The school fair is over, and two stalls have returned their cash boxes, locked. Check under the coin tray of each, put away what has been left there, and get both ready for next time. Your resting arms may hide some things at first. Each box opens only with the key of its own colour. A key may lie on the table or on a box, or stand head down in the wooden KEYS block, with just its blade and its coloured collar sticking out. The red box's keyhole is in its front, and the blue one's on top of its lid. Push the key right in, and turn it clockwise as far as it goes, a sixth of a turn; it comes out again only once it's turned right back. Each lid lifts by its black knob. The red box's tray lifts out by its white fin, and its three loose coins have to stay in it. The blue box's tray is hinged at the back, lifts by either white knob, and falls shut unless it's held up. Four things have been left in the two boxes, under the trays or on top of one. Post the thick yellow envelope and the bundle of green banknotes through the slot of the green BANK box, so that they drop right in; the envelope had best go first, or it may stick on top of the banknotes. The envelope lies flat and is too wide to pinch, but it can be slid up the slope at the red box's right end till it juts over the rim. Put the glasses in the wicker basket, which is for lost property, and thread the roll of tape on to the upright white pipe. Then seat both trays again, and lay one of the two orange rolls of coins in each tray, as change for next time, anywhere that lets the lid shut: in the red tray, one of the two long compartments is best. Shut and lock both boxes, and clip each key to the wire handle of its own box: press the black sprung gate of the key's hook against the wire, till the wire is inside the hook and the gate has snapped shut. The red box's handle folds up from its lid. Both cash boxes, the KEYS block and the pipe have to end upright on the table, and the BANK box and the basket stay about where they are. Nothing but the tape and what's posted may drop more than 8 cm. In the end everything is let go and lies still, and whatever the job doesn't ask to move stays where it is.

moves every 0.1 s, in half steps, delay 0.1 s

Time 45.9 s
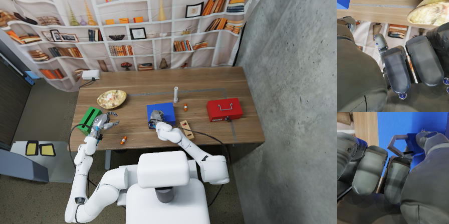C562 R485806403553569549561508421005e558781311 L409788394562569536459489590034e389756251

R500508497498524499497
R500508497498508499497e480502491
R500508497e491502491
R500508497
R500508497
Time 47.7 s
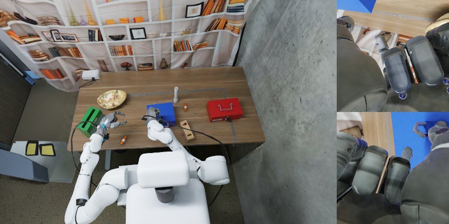C562 R479790399554570547555513418034e544781303 L425784390568568525459508591037e390756249

R559484503516482526500 L565502487489504495500
R561484507518480527500 L566502490492504494500
R567490506518480527500e616494432 L567502488493504495500
R570492508516482526500e614482431 L567504488492502497500
R575496509513480526500 L566504490494502498500
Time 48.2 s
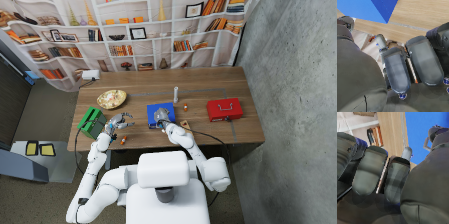C562 R492787400524572565565538434034e567781290 L439785388571568519460517590037e391758251

R578498511514480525500 L567502491495504497500
R586500514514480525500 L566504490495504497500
R585504511512480525500 L565504492
R590506512509480521500 L566504493
R587506512508480520500 L567504491497502498500
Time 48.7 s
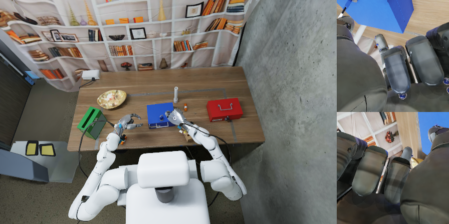C562 R507785401491565575565561455034e590772279 L453786386572568516462519590037e392761255

R585506511505480518500 L569506492
R584504513503480517500 L568504494
R582502511501482516500 L569506492
R581500510498482516500 L569508492
R577498508495484514500e541462539 L569510492500502500500
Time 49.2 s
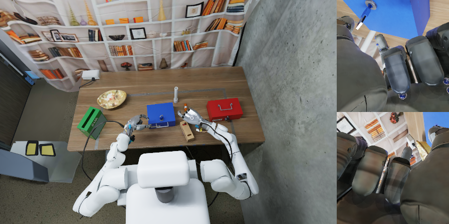C562 R525785401465560572562573469034e602763282 L468787385572568515462520590038e394765261

R576498510494484513500 L569510492
R574498506490486510500 L570510491500502500500
R574496503487488508500 L569510492502500501500
R572492499481490506500 L572512492
R570490498477492506500 L573514490503502500500
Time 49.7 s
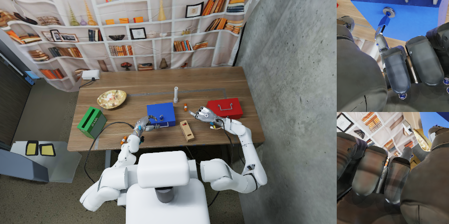C562 R542784400451563560559575470034e610754292 L482790385570569517460518590038e400771268

R568488494472496502500 L569518492503500502500
R566488490466500500500 L568522494503500502500
R556490486463504496500 L571524493502500501500
R549492483462508495500 L566526493503500502500
R539496479463510494500 L565528494503500502500
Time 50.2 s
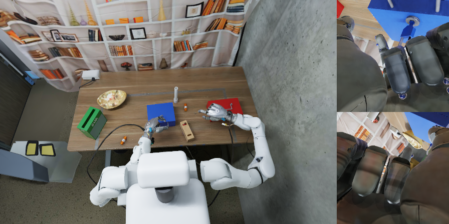C562 R556780397450578539558563449034e616742297 L496793385568570522458513590038e409777273

R533502477464512492500e526434487 L563532493505498503500
R526504474464514492500e525434478 L559534495505498503500
R522508472463516491500 L559538493503498502500
R515510472467516491500 L548540497505498503500
R511508478473514493500 L541536497
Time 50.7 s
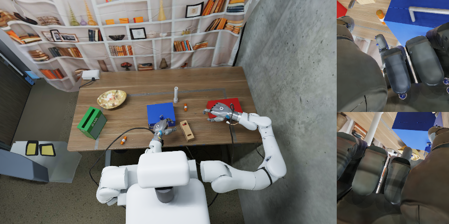C562 R562780392459589519552540425034e621731293 L509800385565570528455507589038e419781274

R507506480477510494500 L531532497503500502500
R505504489488506496500e499510484 L518518498
R503504492492506497500e497520483 L514518498
R500502493491506499500 L512518496502498501500
R499500494491506499500 L512518496
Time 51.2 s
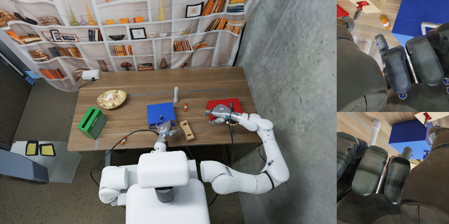C562 R564781389463592509548528417034e621729288 L513805386564570530454504589038e424782274

R502504494491506499500 L513518495
R500504493491506499500 L512516496
R501504491491506499500e498514486 L512516496502500501500
R501504491491504499500e496518485 L512516496
L511512495
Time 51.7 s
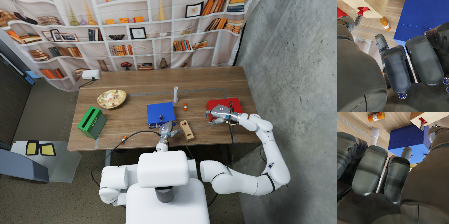C562 R564783387465594503544520413034e621729286 L516809385564571531453503588038e426782273

L505506496
L504502498
L502502497
L502502497
L502502497
L502502497
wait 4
L515500518502498501491
L532502535502498501491
